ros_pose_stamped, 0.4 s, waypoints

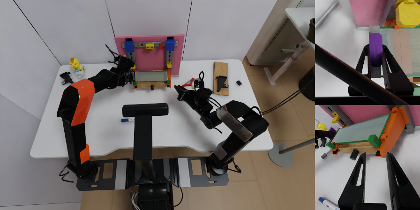R 337 -148 130, 84 52 -17, 34 -75 -57, 27. L 440 115 117, 72 -2 -70, -3 -100 0, 15. Camera -147 -32 806, 49 -1 -87, -5 -100 -1
right_pose: {position: {x: 0.3367, y: -0.1480, z: 0.1301}, orientation: {x: -0.764, y: 0.024, z: -0.537, w: 0.355}}
right_gripper: {position: 0.0267}
left_pose: {position: {x: 0.4396, y: 0.1147, z: 0.1169}, orientation: {x: 0.921, y: -0.014, z: 0.388, w: 0.006}}
left_gripper: {position: 0.0149}

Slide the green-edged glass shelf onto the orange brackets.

right_pose: {position: {x: 0.3363, y: -0.1474, z: 0.1302}, orientation: {x: -0.764, y: 0.026, z: -0.538, w: 0.355}}
right_gripper: {position: 0.0275}
left_pose: {position: {x: 0.4392, y: 0.1067, z: 0.1169}, orientation: {x: 0.921, y: -0.016, z: 0.389, w: 0.002}}
left_gripper: {position: 0.0009}
